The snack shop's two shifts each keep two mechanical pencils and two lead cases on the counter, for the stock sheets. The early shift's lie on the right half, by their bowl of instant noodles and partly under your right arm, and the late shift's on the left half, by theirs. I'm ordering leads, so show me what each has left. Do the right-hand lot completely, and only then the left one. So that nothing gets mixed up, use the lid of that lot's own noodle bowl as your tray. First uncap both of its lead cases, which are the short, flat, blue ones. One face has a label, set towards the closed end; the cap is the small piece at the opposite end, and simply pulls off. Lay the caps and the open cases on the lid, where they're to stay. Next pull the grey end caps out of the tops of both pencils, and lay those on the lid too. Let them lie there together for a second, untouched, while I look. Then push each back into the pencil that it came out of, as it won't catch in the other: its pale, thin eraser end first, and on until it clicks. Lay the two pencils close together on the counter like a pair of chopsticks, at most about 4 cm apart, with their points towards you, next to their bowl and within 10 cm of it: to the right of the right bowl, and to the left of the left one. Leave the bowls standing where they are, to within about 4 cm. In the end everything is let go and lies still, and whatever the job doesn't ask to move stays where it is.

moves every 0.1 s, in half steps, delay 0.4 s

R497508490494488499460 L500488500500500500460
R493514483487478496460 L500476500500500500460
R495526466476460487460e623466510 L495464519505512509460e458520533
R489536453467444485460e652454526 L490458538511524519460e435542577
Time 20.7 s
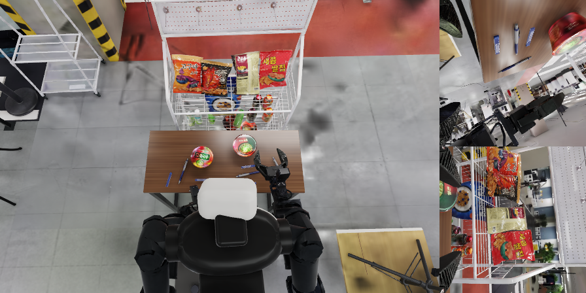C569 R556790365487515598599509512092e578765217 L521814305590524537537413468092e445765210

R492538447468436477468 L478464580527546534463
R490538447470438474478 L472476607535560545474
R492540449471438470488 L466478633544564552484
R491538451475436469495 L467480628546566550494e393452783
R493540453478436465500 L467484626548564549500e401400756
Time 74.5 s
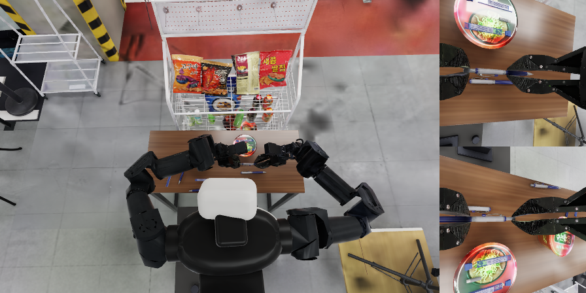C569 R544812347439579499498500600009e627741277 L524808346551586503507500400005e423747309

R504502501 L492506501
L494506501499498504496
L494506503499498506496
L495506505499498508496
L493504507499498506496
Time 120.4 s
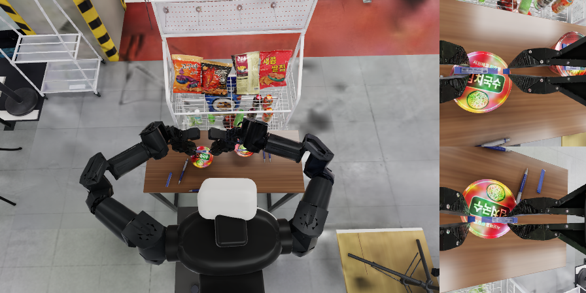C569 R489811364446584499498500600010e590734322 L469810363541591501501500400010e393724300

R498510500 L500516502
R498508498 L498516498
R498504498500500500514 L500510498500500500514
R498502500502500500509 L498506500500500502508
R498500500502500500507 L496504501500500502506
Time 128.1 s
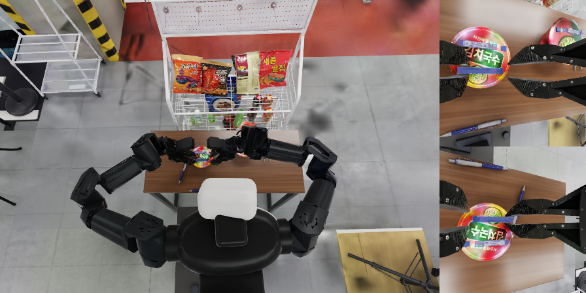C569 R488808352446584499498500600022e593735321 L468809352550587501502500400010e387729288

R490506500
R488506500
R490508502
R494506499500500498478
R498502498500500500478
R500502498500500500485
R500500500500500500491
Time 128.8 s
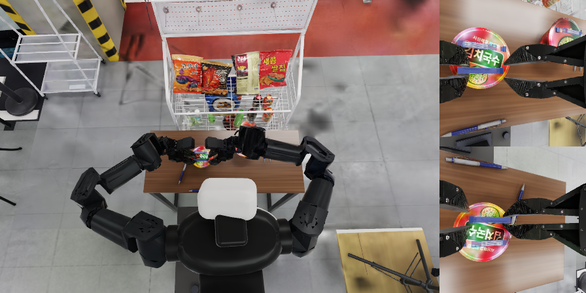C569 R486809353447585499498500600019e591736321 L469809352550587501502500400010e387728288

R500500500500500500491
R500500498500500500491
R504500497
R508500499
R512500500
R516502500
R516502500
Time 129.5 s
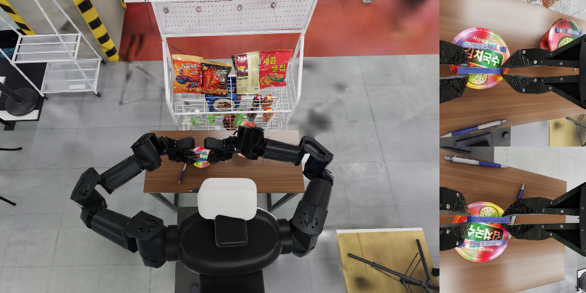C569 R485809352448585499497500600010e591736321 L469809352550587501502500400010e387728288

R512500498
R510500498
R506500499
hold
hold
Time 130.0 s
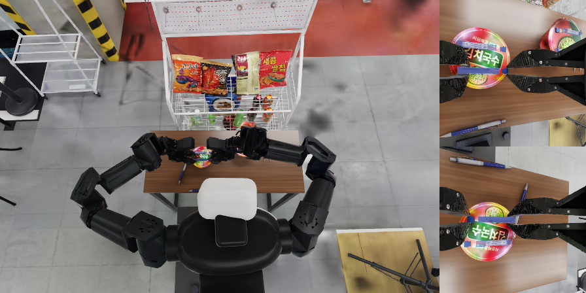C569 R489810352448585499498500600010e593735321 L469809352550587501502500400010e387728288

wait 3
R498506500 L498508500
R498510500 L498514500
R498514500 L500518498
R496514499 L502516498
R495514497498500502491 L504516497
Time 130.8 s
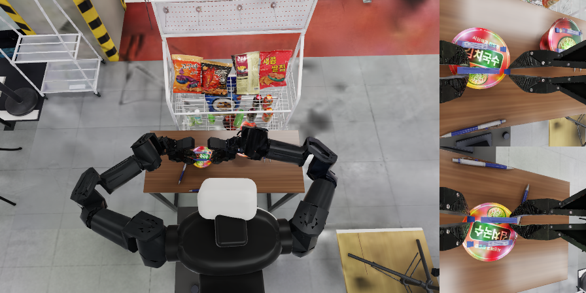C569 R489810353448585499497500600010e594735320 L469809352550587501502500400010e387729288

R496514499 L502518500500500502491
R498514498 L502516498
R500508498500502500514 L502508498498500500514
R497502496500500500509 L502504498498500500508
R498500498500500500506 L504502497500500500506
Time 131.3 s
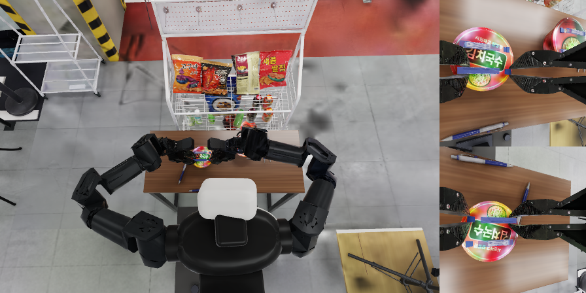C569 R489812353447585499497500600010e594736320 L468813353549587502502501400010e387730288

L504502497
hold
hold
hold
hold
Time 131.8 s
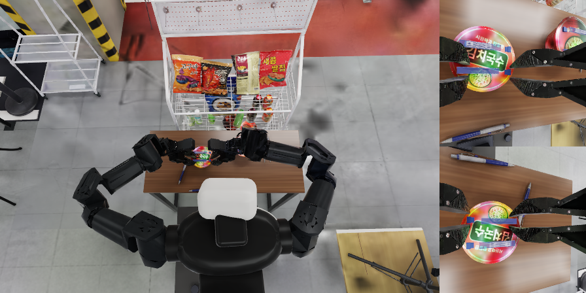C569 R489814352447585499498500600017e594737320 L468814353549587502502501400017e387730288

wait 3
R500486500 L500486500
R500472500 L500472500
R498472484500500502505 L500470486500500500506
R497480468500500502505 L500476474500498502506
R497484428 L504478435501496504505
R493480400 L510474403501494504500
R492482410501498504500 L512492391499496504500
R494486436 L510510395499496504500
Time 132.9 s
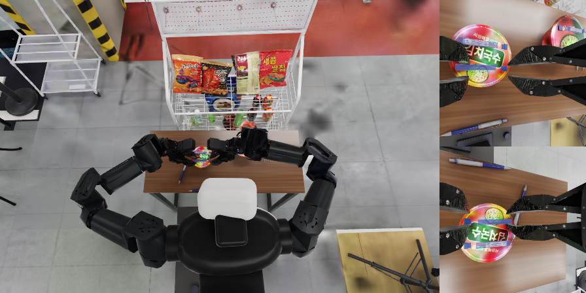C569 R488809350446584499498500600020e595737319 L469810349548588501503500400020e385728286

R501494469 L509550410
R498496486 L507578424498498502500
L503574443
L504554457496498503500e505528479
L504526483e504520487
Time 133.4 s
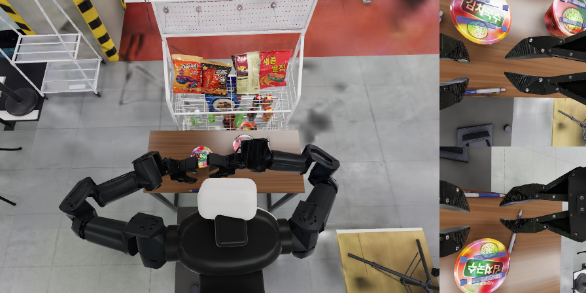C569 R487805332445584499498500600021e597741316 L471814325545589505508501400022e381727277

L501510494
L499500504
L499498504
L499498504
L499500504
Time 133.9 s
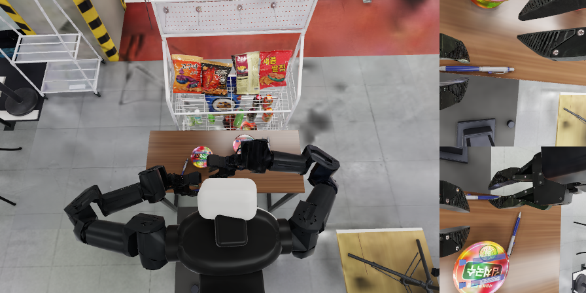C569 R487805332445584499498499600021e597741315 L472823317543590503509499400022e382731273

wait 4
L506510501
L514518502
L514516498
L510516497
L508518499
L510518497
L508516497
L506516497
